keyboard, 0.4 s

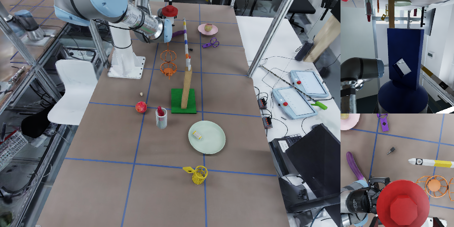R 8 565 1327, 0 100 0, 8 0 -100, 87. L 9 670 1323, 23 -34 -91, 97 0 25, 65. Camera 996, 1 82 57, 100 -2 0

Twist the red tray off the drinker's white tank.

R> f16 x40 L> x40
